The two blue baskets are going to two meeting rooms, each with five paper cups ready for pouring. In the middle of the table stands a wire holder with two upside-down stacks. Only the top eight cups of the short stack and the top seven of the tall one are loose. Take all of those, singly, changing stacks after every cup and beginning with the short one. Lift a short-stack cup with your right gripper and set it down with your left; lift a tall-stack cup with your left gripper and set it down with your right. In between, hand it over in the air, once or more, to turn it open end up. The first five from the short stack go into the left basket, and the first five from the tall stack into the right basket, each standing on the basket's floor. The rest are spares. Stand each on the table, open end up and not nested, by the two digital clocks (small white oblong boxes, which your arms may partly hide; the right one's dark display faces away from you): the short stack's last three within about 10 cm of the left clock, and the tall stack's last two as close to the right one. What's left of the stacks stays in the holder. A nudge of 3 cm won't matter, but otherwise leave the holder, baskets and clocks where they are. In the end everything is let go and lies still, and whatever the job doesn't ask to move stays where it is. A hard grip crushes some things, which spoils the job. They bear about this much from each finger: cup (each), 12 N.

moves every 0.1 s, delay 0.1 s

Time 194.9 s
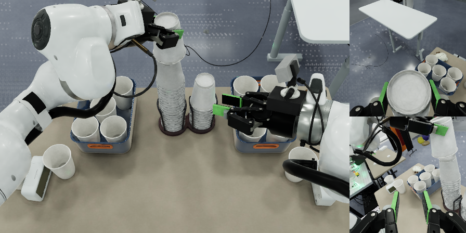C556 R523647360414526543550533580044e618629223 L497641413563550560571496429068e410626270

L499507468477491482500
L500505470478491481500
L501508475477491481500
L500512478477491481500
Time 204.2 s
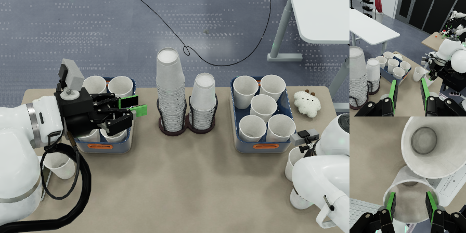C556 R597737344501600499594499534056e600624236 L481647360587525543549467419044e374629230

R499501501500500501488
R499501500500500501490
hold
hold
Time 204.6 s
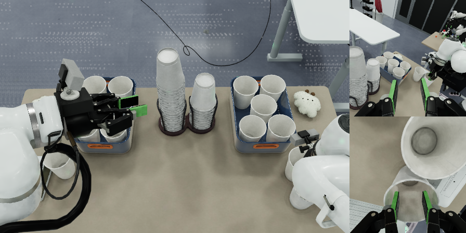C556 R597737344501600500594499533044e600624236 L481647360587525543549467419044e374629230

hold
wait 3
R498479502
R496458504501499501500
R485452515506496504500
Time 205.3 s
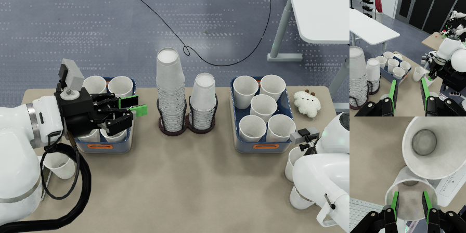C556 R597736345501600500594500534044e600624236 L481647360587525543549467419044e374629230

R475465525509493508500
R463482539513491511540
R459483547514489512540
R456483548516489512540
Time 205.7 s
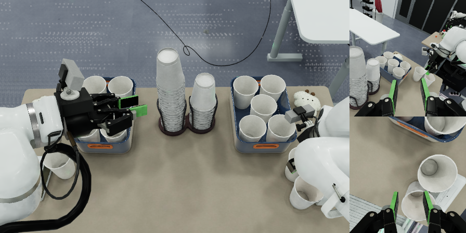C556 R584718358487598515589505545052e602625234 L481647360587525543549467419044e374629230

R457484547515489513533
R457483548516489513523
R457483548515488513513
R456482548516488513500
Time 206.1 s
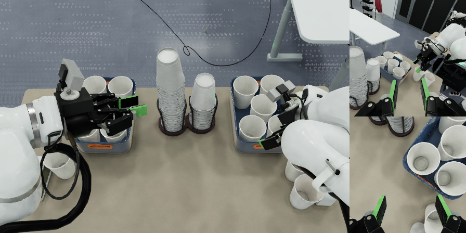C556 R566711378466588533579508561088e604623245 L481647360587525543549467419044e374629230

R456482548516488513500
R457482549516489513500
R455482548515489513500
R457481548515489513500
